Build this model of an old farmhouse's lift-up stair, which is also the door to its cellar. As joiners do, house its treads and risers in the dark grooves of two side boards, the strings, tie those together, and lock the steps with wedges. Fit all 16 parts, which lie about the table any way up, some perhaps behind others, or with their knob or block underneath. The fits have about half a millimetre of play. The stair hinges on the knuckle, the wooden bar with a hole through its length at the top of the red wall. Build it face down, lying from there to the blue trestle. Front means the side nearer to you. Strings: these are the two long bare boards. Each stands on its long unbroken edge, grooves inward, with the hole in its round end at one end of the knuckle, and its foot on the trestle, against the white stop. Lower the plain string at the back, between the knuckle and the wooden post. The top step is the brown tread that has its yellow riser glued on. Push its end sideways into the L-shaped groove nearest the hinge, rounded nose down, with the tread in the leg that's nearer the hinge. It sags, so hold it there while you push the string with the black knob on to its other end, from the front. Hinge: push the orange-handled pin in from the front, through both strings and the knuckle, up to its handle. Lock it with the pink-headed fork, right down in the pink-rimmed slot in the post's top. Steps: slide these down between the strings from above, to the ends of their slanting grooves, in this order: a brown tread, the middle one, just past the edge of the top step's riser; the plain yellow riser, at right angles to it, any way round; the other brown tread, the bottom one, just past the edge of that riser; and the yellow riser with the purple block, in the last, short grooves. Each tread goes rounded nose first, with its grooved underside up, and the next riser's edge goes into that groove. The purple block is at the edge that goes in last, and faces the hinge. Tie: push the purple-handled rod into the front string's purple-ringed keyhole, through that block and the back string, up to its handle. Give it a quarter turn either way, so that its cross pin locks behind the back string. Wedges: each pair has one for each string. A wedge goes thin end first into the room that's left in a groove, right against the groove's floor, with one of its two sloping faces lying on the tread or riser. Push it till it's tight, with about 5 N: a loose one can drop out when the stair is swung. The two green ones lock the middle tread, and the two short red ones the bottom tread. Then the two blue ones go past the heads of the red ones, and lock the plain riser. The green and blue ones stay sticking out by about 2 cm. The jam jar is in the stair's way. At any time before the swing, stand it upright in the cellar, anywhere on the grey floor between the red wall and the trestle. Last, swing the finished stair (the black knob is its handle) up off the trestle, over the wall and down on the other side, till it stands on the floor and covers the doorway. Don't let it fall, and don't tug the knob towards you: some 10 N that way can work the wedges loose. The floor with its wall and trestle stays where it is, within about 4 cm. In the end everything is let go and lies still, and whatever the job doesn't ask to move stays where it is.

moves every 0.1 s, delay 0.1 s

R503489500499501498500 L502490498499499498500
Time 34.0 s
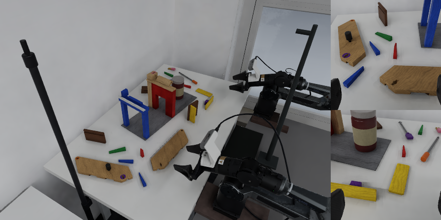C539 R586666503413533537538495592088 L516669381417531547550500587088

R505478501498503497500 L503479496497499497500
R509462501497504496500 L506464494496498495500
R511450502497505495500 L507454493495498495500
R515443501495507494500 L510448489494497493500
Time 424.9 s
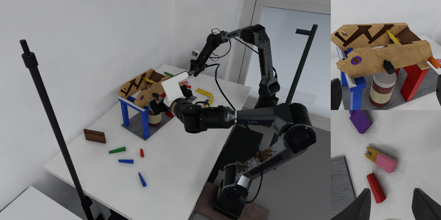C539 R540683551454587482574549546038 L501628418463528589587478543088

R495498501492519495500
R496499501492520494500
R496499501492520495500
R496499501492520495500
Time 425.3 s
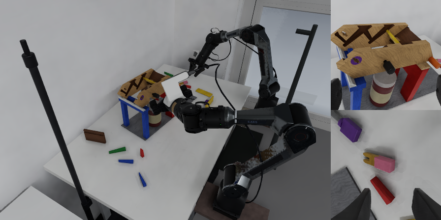C539 R540683551455588483585547522038 L501628418463528589587478543088

R496499502492520495500
R496499502493520495500
R496500502493520495500
R496500502493520495500
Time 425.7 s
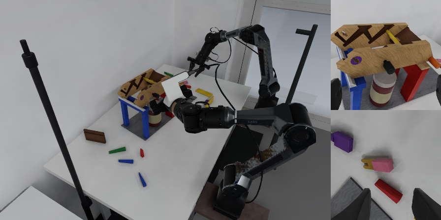C539 R540682551457589484590543495038 L501628418463528589587478543088

R496500503493520495500
R496500503493520495500
R496501503493520495500
R496501503493520495500
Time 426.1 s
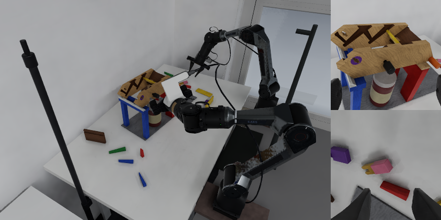C539 R539682551458589485588536469038 L501628418463528589587478543088

R497502503494520494500
R497503503494520494500
R497503503494520494500
R496503503494520495500
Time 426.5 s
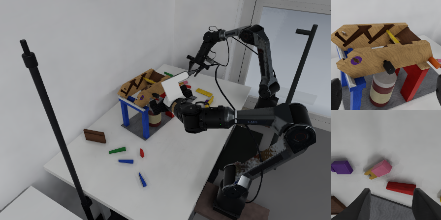C539 R539681552460591486581528448038 L501628418463528589587478543088

R497504504494521495500
R497504504494521495500
R497504504494521495500
R497505504494520495500
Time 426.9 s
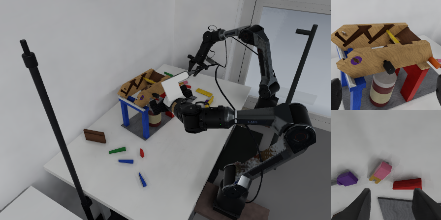C539 R539681552461591487564517425038 L501628418463528589587478543088

R497505504494520495500
R497505504494520494500
R497505504495520494500
R498505504495520495500
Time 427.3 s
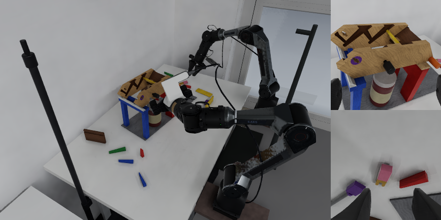C539 R539681553463592488548508412038 L501628418463528589587478543088

R498506504496518495500
R498505504497516496500
R498505504499510497500
R497505503501504498500
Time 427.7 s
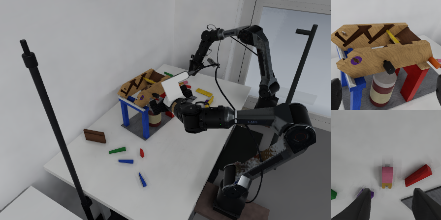C539 R539681554465593489528500404038 L501628418463528589587478543088

R497505503
R497505503502498499500
R497505503502498499500
R498505503502498499500
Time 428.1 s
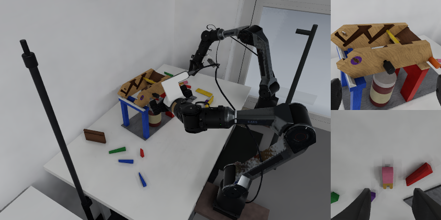C539 R539681553465593490525498403038 L501628418463528589587478543088

R498506502503498499500
R498505502503498499500
R497506502503498499500
R498506503503498499500
R498505503503498499500
R498505503503498499500
R498505503503498499500
R498505503503498499500
R498506503503498499500
R498505503
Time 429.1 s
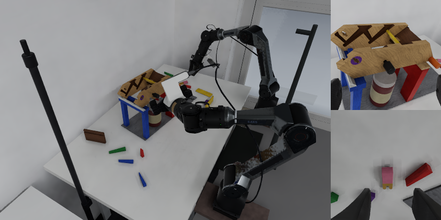C539 R539681553466593490526499403038 L501628418463528589587478543088

R498504503
R498503503
R498502503
R498502503
R498502503
R498502503
R498502503
R498502503
R498501503
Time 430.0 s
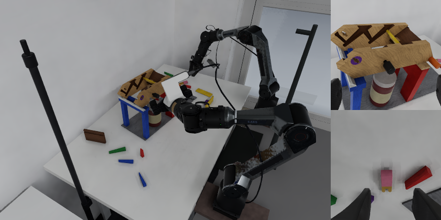C539 R539682553467594490526499404038 L501628418463528589587478543088

R499500502
hold
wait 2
R495509500
R492518500
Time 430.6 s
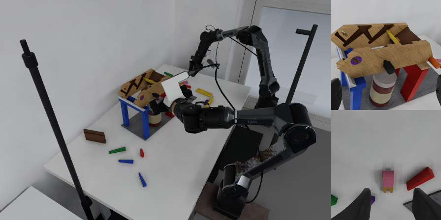C539 R539683554467594491527500404038 L501628418463528589587478543088

R490524499
R491524498
R493520497
R495513497
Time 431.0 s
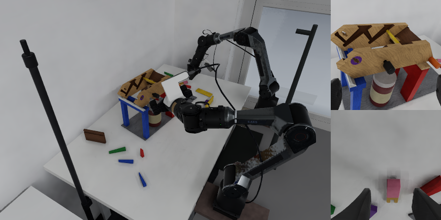C539 R536690554467594492528501404038 L501628418463528589587478543088

R496510496
R497509496
R497509496
R497510496
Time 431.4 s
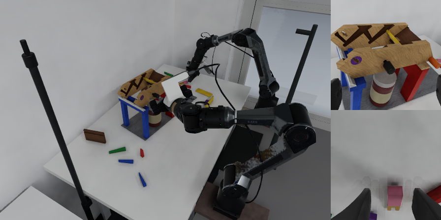C539 R535693554467594492528501404038 L501628418463528589587478543088

R497510496
R497509496
R498507496
R499504497
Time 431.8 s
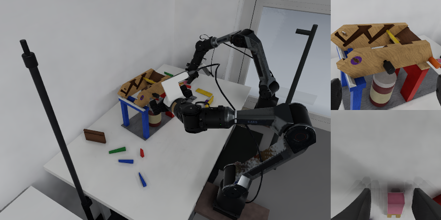C539 R534696554467594492528501404038 L501628418463528589587478543088

R500502497
R500501497
R500501497
R500501497
R500501497
R500501497
R500500497
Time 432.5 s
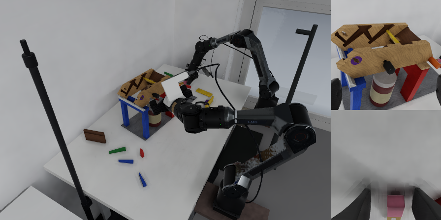C539 R534696553467594491527501404038 L501628418463528589587478543088

hold
hold
hold
R500499500499500501463
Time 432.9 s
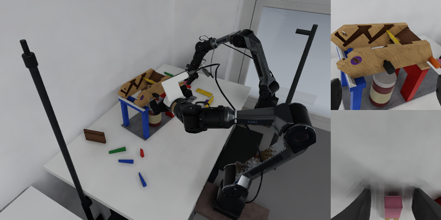C539 R534696553467594491527500404038 L501628418463528589587478543088

R500499500499500501463
R500499500500500501477
R501500500500500500486
R501499500500500500486
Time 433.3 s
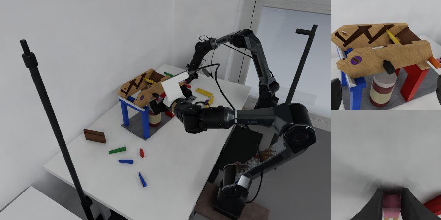C539 R533696552466594490528500404015 L501628418463528589587478543088

R501499500500500500486
R501492500
R501484500
R501478500
R501471501
R501476502
R501483502
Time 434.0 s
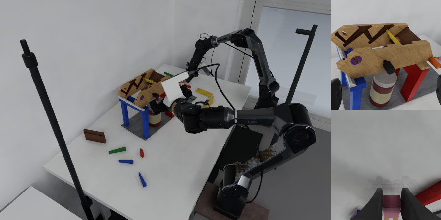C539 R533691552466593490527500404015 L501628418463528589587478543088

R501490502
R501492502
R501492502
R501492502
R501492502
R501492502
R501492502
R501493502
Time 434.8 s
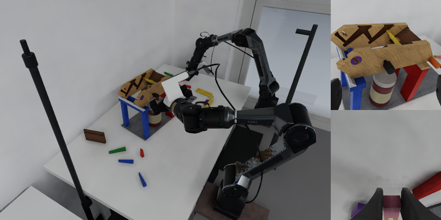C539 R533690552466594490527500404015 L501628418463528589587478543088

R500495502
R501498501
R501500501
hold
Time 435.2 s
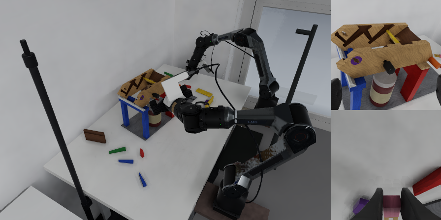C539 R533689552466594490528500404015 L501628418463528589587478543088

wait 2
R500498502503497499490
R498495502506493498490
R496491503510489497490
R494487503513486497490
R492485503515483496490
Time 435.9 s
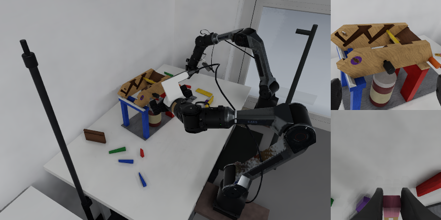C539 R533687554469595494533506406015 L501628418463528589587478543088

R492484504516482496490
R492482505517482496490
R492481507518482496490
R491478508519483496490
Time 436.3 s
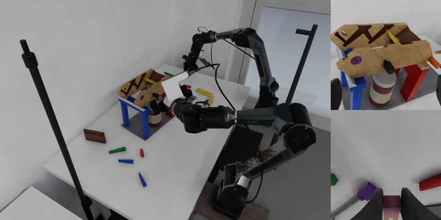C539 R531682554473596503550517415015 L501628418463528589587478543088

R490477509519483496490
R490475509520483496490
R490474510520483495490
R489471511521483495490
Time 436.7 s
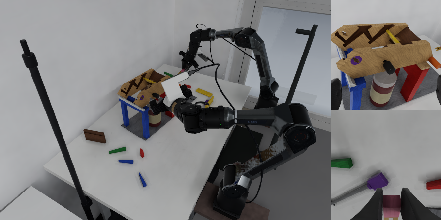C539 R528675556476596517567529431015 L501628418463528589587478543088

R488469511521483496490
R488466511522484496490
R487464511523484496490
R487462511524484496490
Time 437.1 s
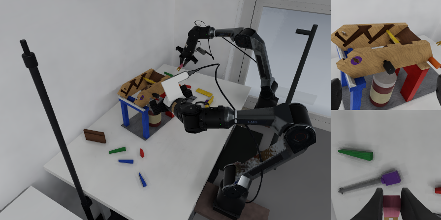C539 R524667557477592531578536449015 L501628418463528589587478543088

R486461510524484496490
R484460508524484496490
R482458506524484496490
R480458501524483496490
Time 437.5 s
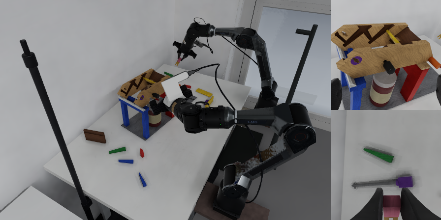C539 R521658558476587543586540467015 L501628418463528589587478543088

R479458498524483496490
R477460492524482496490
R475462489524481496490
R473465484522481496490
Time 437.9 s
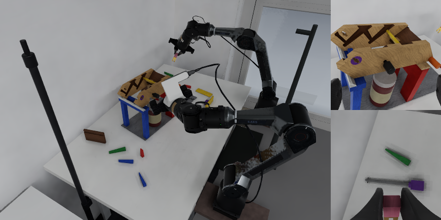C539 R515649554471580553591539490015 L501628418463528589587478543088

R473469484520482497490
R476472486517485498490
R480477489515487498490
R483480493514489499490
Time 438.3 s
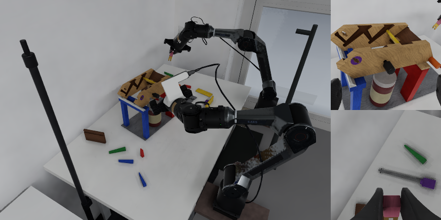C539 R507643545464574558593535512015 L501628418463528589587478543088

R486484495513491499490
R487485497512492500490
R487485498511492500490
R488486498510493500490
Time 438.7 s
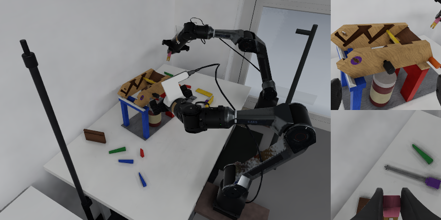C539 R505642542463572558593533519015 L501628418463528589587478543088

R488486499510493501490
R487485499511493501490
R488485500511493501490
R489486502510494501490
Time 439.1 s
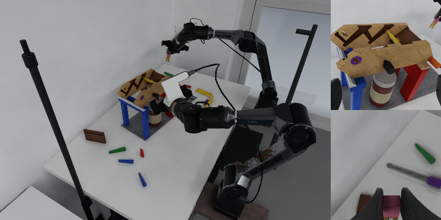C539 R504642540462571559592531522015 L501628418463528589587478543088

R490487504509495502490
R491487505508496502490
R491487506508496502490
R491487506508496502490
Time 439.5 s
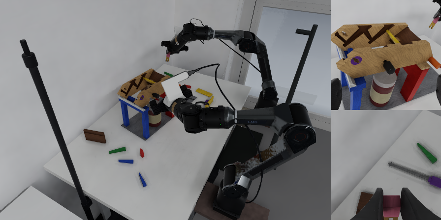C539 R504641539461571559592530524015 L501628418463528589587478543088

R491488506508496502490
R492488506508496502490
R492488506508496502490
R492488506508496502490
R492488506508496502490
R492488506508496502490
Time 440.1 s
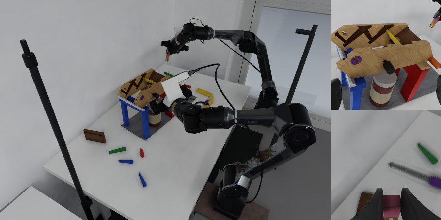C539 R503641539460570559592530525015 L501628418463528589587478543088

R493490505507497502490
R495493503505498501490
R497496501503499501490
R498498501
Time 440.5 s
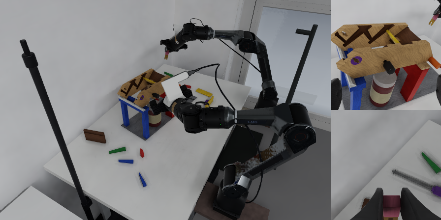C539 R502639540458567561591530529015 L501628418463528589587478543088

R498498501
R498499500
R498499500
hold
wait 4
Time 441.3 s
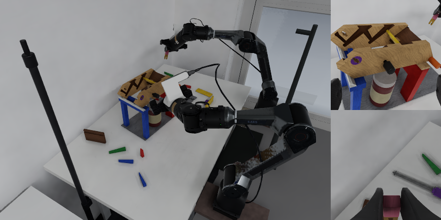C539 R502638541458566562591530529015 L501628418463528589587478543088

hold
hold
hold
hold
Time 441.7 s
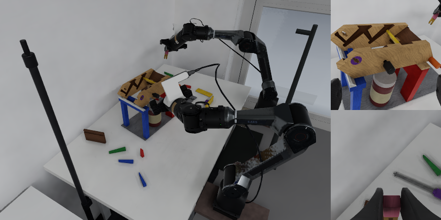C539 R502638541458566562591530530015 L501628418463528589587478543088

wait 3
R493497487503495498490
R486495474506490497490
R485494472507489496490
R484493469508487496490
R483492467510486496490
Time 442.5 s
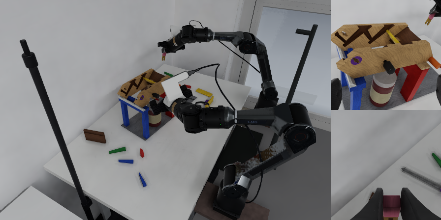C539 R498637533453564561588527540015 L501628418463528589587478543088

R486493473509488496490
R486492470509488496490
R486492466510487496490
R489492470509488497490
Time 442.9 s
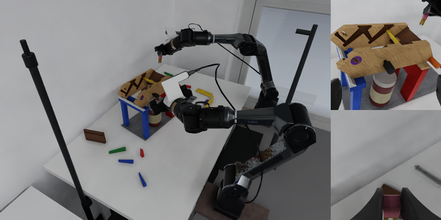C539 R492635521446560559581518556015 L501628418463528589587478543088

R489491468510488497490
R489491466510487497490
R492492474508490498490
R493492477508491498490
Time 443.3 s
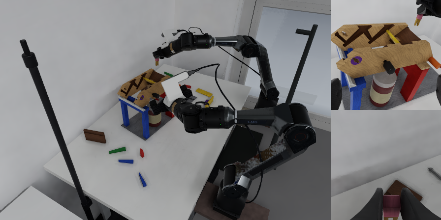C539 R489634511440556557574511567015 L501628418463528589587478543088

R494493478507492498490
R495493480507493498490
R497494488505495499490
R498496490504496499490
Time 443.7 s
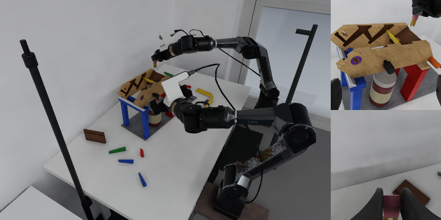C539 R486632502435554554567505574015 L501628418463528589587478543088

R498496490504496500490
R499497491504497499490
R499497492504497499490
R500499494503498499490
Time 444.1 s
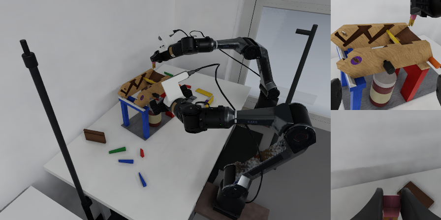C539 R485632500433552553564503577015 L501628418463528589587478543088

R501502498503499499490
R501505500
R501508501
R502506501
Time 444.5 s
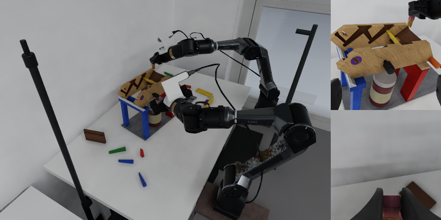C539 R485632498432551553562501578015 L501628418463528589587478543088

R502504501
R502502502
R502501503
R503501503
